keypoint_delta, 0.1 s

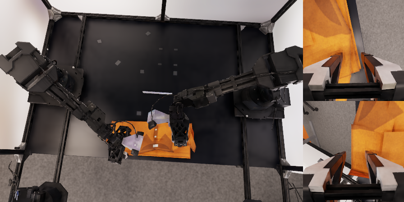R 121 810 43, 9 79 -61, 7 60 80, 32. L -94 889 7, 29 91 -30, -24 -24 -94, 32. Camera 928, 1 97 26, 100 -1 0

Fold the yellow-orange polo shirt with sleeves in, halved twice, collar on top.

R501504490500501499500505507 L500505501499499496501501504
